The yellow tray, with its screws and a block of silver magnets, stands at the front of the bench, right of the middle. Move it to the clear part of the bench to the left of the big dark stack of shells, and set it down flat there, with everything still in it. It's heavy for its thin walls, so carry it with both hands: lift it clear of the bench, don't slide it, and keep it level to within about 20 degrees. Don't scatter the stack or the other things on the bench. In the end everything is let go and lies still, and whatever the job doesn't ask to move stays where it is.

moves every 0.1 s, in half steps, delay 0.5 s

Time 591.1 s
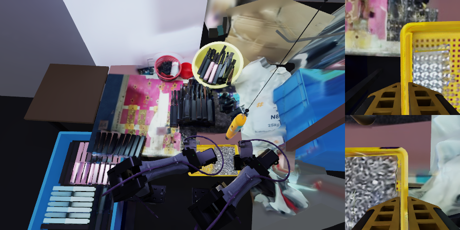C562 R583728312500585552600499502004 L523730310502593537600498500004

R428528484485512507496 L426516493489506504497
R438530484485516507496 L438516495489506504497
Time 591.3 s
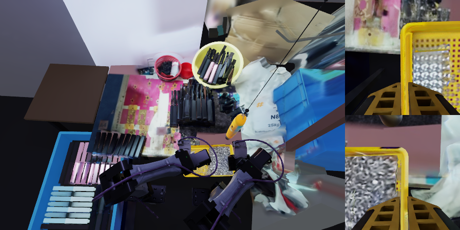C562 R575727312499584554600498505004 L515730309501592538600498502004

R449530485485518505496 L446518495489508504497
R453526488485518505496 L449516501488508502497
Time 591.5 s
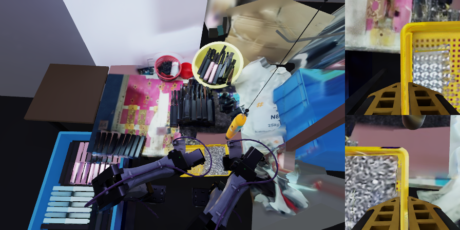C562 R570726313499584554600497506004 L509729309501592538600498503004

R452522492486518502496 L450514505492508501497
R449516497488516502496 L447510509494508499497
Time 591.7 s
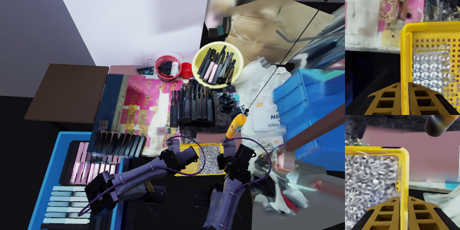C562 R563726314497584555600498508004 L503728309500592538600498504004

R446508503492516499496 L443508512496506499497
R446500514496518499496 L443502522497506496497
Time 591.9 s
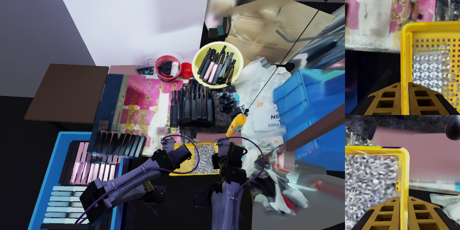C562 R557726314497584554600498509004 L497728310499593537600499504004

R447490523501520496496 L446496530503506495497
R450486529503520495496 L448494538505508493497
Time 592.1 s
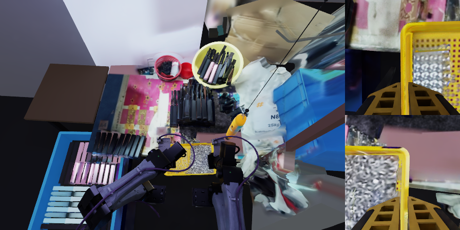C562 R554726314496585553600499509004 L493728310499593536600500504004

R449484533505520495496 L447492544507508493497
R448482538509520494496 L446488550509508494497
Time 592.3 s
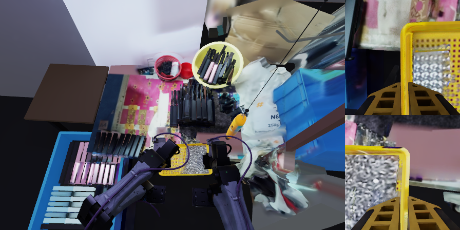C562 R547727313494587550600501509005 L486728310497594533600502503004

R450482539509524494496 L447482558513510496497
R447480546511526496496 L443474571517512495497
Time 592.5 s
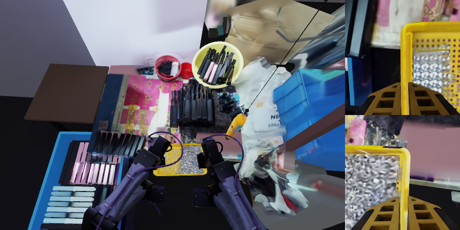C562 R541727314493588547599502510005 L480727310497595530600502503004

R443478555514526498496 L437470582519514495497
R453478555518524497496 L449472582523514494497
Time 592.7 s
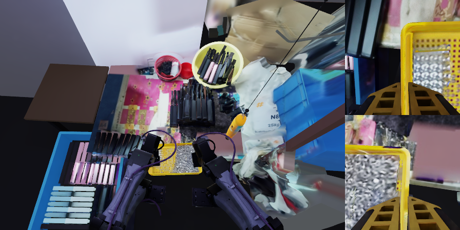C562 R535727315493589545599502511005 L474727310497596528600502505004

R452478561520524497496 L448474588525514494497
R449478566522522496496 L445476591523512492497
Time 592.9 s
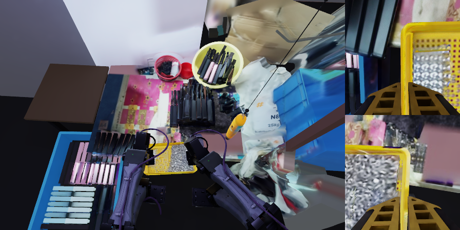C562 R529726316493590543599501513005 L468727311497596526600502506004

R437478572522522496496 L433474595525512494497
R458480562524522498496 L456476585525512494497
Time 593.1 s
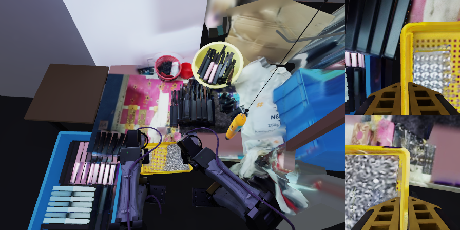C562 R523726318494591541599501512005 L463727312496597524600502506004

R460482564524522496496 L456480587525510494497
R457482568522522496496 L453482591525510492497
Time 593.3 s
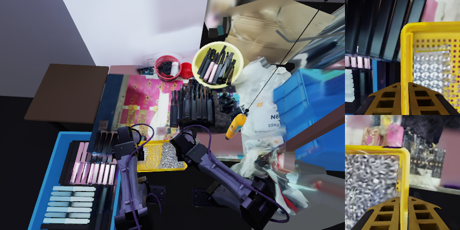C562 R518725320494592540599501512005 L457726314496597523600503506004

R443482579521520494496 L440482598523508492497
R442484585521520494496 L439484604525508492497
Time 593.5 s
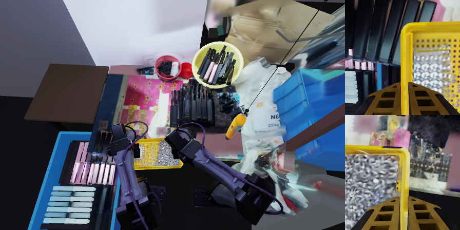C562 R512725323494592539599501511005 L452726317496597522600502505004

R448486588524520496496 L444486609525510492497
R451488590523520494496 L448488611525510490497
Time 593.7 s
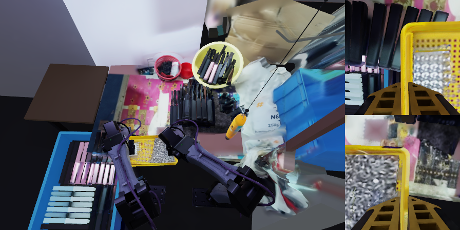C562 R508724325494592539599502511005 L447725320496597523600503505004

R458490597521520494496 L456490617523510490497
R465490604521518494496 L462492620522508488497
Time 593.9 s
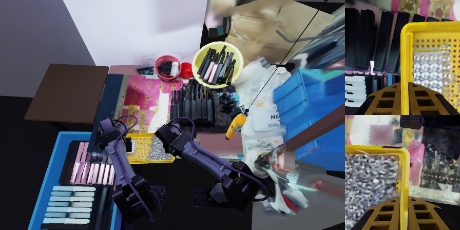C562 R503724329494592539599502510005 L442724324496597523600503504004

R476492606521516492496 L472496621522506488497
R486496606519516493496 L482502619520504486497
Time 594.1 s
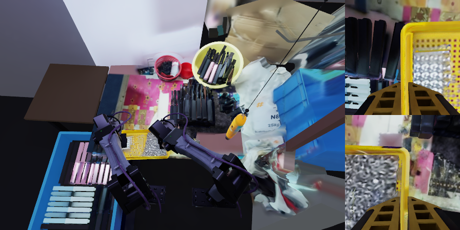C562 R497724334494592539599502510005 L437724329495597523600504505004

R495500609519514491496 L493506623520504486497
R503502609517514491496 L500508626518504485497
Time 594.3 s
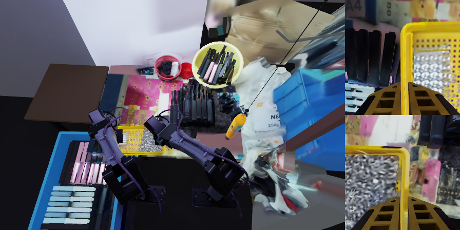C562 R492724339494592540600502509005 L431723335495597523600504503004

R509508610515514491496 L508514625516504485497
R511512610515514491496 L509520622516504485497
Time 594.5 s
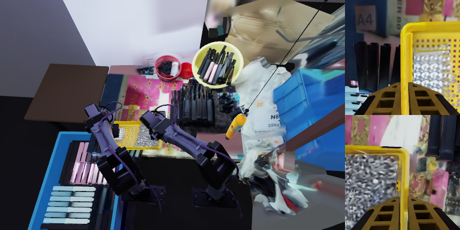C562 R488724344494591541600503508005 L427723340494597524600505503004

R515518607512512490496 L512524618514502485497
R516514580512512490496 L514522591512502486497
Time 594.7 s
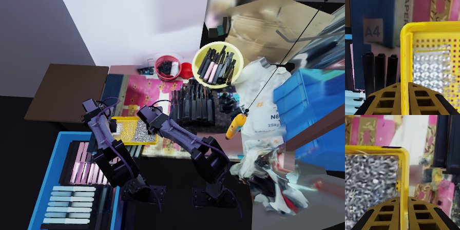C562 R484724352494591542600503508005 L423723348494596526600506503004

R520524578512512490496 L517530586512502486497
R522534577510512490496 L517540588512502486497
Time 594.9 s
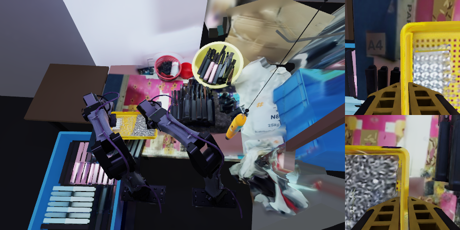C562 R483724360494590543600503508005 L422723356494596527600505502004

R519540584510512490496 L517546595512502488497
R521550575512512490496 L519556586512502488497
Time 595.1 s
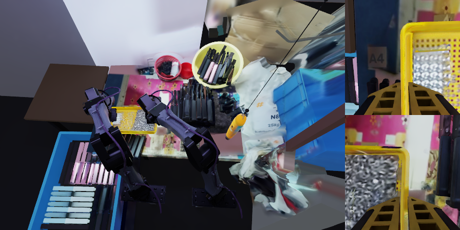C562 R482725367494590544600503507005 L421724364495596528600505502004

R521548559513514492496 L518554570512502488497
R518544548513514492496 L515546560514502487497
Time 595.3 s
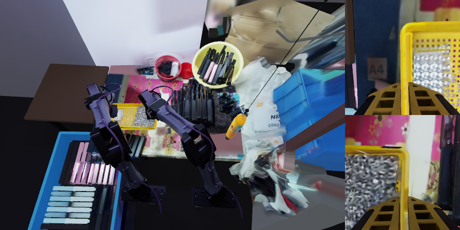C562 R482727373494590544600503507005 L421726369495596528600505502004

R512536547515512493496 L510536559516502489497
R512530545517512493496 L510528555518502489497
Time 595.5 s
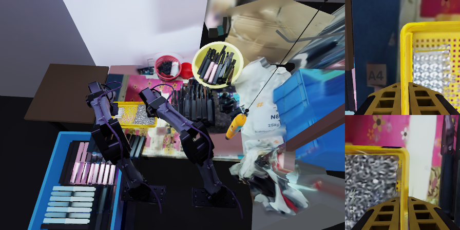C562 R482729377494590543600503507005 L421728374495596527600505502004

R513524540517512493496 L511524551518502489497
R517522538517512493496 L513524549518502489497
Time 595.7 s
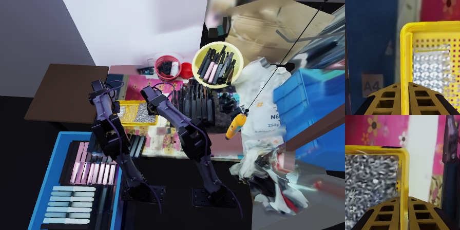C562 R483733381495590542600502507005 L422733377496596526600504502004

R518524533517514491496 L514528544516502489497
R520526531515514491496 L515530542516502489497
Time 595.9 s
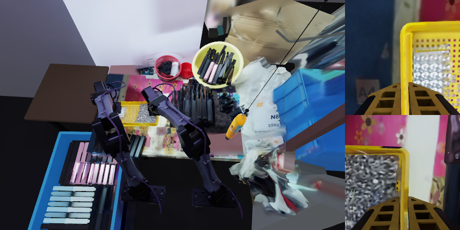C562 R483736382495591541600502507005 L422736378496597525600503502004

R521530527515514491496 L517534540514504487497
R521534525512514490496 L519538537514504487497
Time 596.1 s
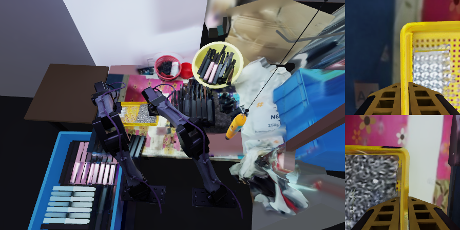C562 R482739383495591541600502507005 L422738379496597525600504502004

R522532521512514490496 L520538533514504487497
R524528520512514490496 L520536531512504488497
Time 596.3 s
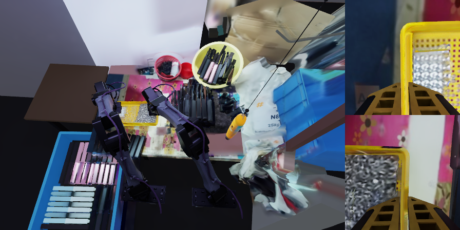C562 R482739384494591542600503508005 L421739380495596526600504502004

R525526518510514490496 L519532529512504486497
R523524516510514490496 L521530529512504486497
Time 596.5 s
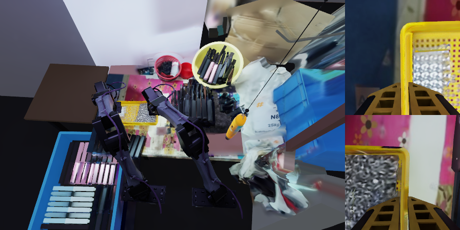C562 R482740385494590543600503508005 L421739381495596527600505502004

R525524516510514490496 L521530529512504486497
R525524516510514490496 L521530529512504486497
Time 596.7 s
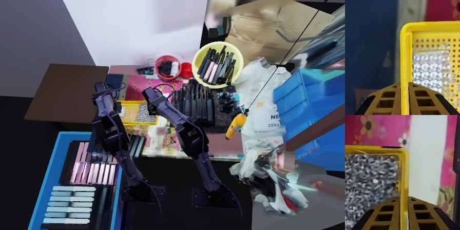C562 R482741385493590543600504508005 L421740382495596528600505502004

R523520514510514490496 L521528527510504486497
R520516511507512491496 L518520519508502488497
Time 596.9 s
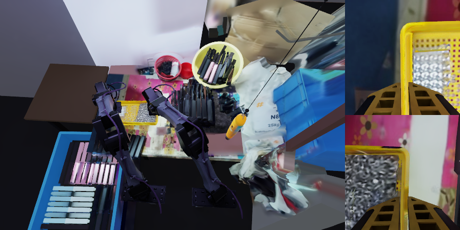C562 R481741386493590544600504508005 L421740382495596528600505502004

R517516505503510491496 L514514512505500491497
R512514500501508494496 L511506504503500493497
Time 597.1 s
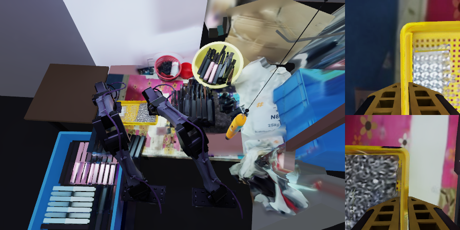C562 R481741386493590544600504508005 L421740382495596528600505502004

R510512496499506496496 L508500501
R510512496497506496496 L508500497
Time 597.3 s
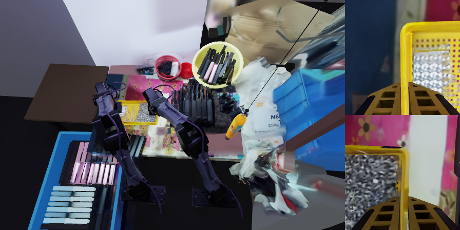C562 R482742386494589545600503507005 L421741383496596529600504502004

R511510496497506496496 L505498495
R509512494497504496496 L505498495
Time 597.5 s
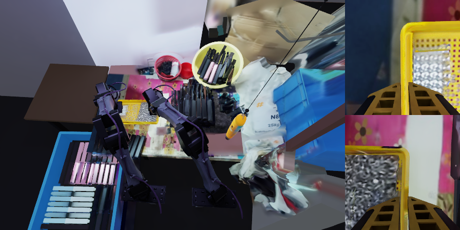C562 R483742388496588548600501506005 L422743385498595532600501501004

R509510494 L505500495
R509510494 L505500495
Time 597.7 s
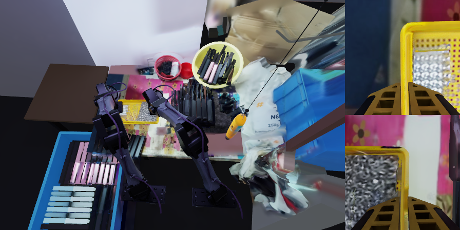C562 R483742388497587549600501505005 L422744386499594533600501500004

R509510494 L505500495
R507510495 L505500495
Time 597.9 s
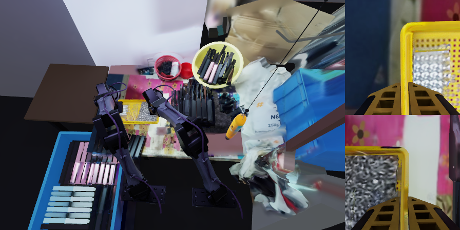C562 R483742388497587549600501504004 L422744386499594533600501500004

R507510495 L505500495
R507510495 L505500495
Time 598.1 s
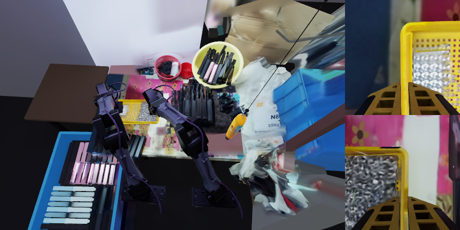C562 R483742388497587549600501503004 L422744386499594533600501500004

R507510495 L505500495
R507510495 L505500495
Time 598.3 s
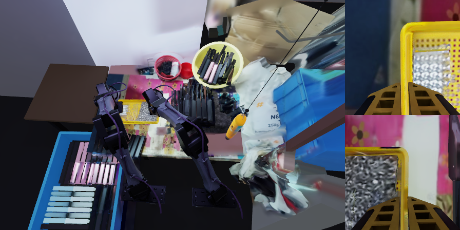C562 R483742388497587549600501503004 L422744386499594533600501500004

R505510495 L503500495
R504508497 L503500495
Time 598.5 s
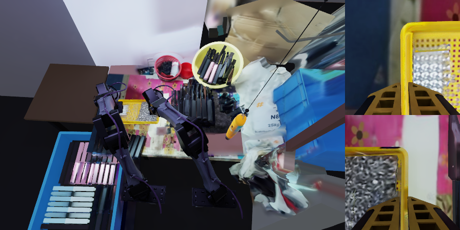C562 R483742388498587549600501503004 L422744386499594533600500500004

R504508497 L503500495
R504508497 L503500495
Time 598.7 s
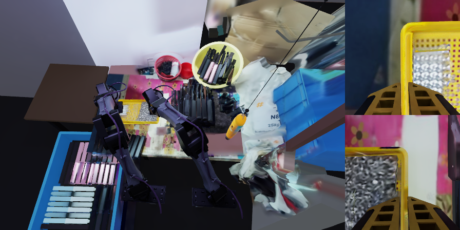C562 R483742388498587549600501502004 L422744386500594533600500500004

R503508495 L503500495
R504508497 L503500495
R504508497 L503500495
R504508497 L503500495
R504508497 L503500495
R502506498 L503500495
R501508496 L503500495
R501506496498498498514 L503500495498500498518
R501506496498498498509 L501500496498500500518
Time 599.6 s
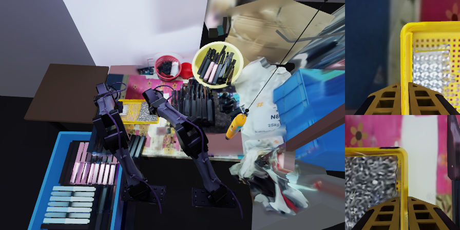C562 R484742388498587550600501502004 L423744386500594533600500500004

R499506496498498500506 L499500496498502502513
R491506495495498505500 L490496500497504509500
R491506495495498505500 L486494502500504510500
R491506495495498507500 L486494502500504510500
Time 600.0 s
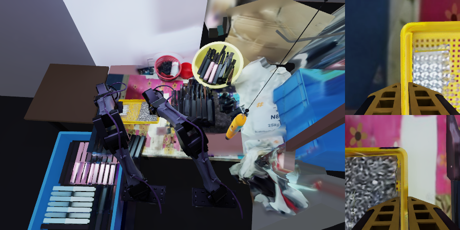C562 R484743388499587550600500502005 L423744386501594534600499501006

R491484495495498507506 L487470504500504510500
R491462495495498505506 L487448504500504510500
